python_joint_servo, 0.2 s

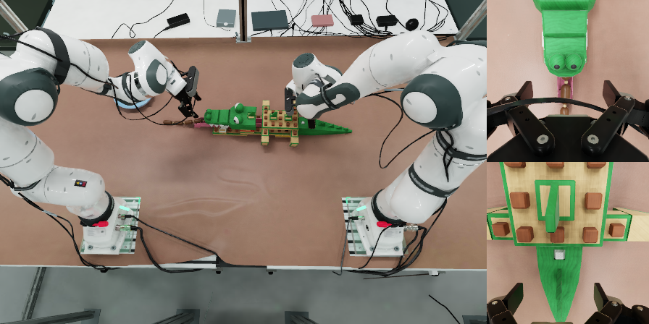R joints 47 10 -13 -137 -16 136 -40, 398 -302 84, -2 -26 -97, 100 -6 0, 89. L joints -6 7 -27 -137 -39 150 93, 421 186 137, -4 -42 -91, -100 6 2, 88. Camera -268 -27 1087, 42 2 -91, 0 -100 -2
right.servo_j([0.823, 0.178, -0.225, -2.383, -0.277, 2.366, -0.704])
right.gripper.move(0.089)
left.servo_j([-0.101, 0.122, -0.470, -2.399, -0.685, 2.618, 1.626])
left.gripper.move(0.088)

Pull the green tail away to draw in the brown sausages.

left.servo_j([-0.147, 0.150, -0.452, -2.382, -0.481, 2.654, 1.425])
left.gripper.move(0.089)
